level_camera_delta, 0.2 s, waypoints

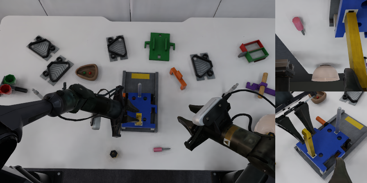R 142 607 181, -58 59 56, 72 5 69, 43. L -11 722 212, 71 70 -3, 3 0 100, 27. Camera 858, 0 92 38, 100 0 0

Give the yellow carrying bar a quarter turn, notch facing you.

R500500500500500500501 L475477497500502501499
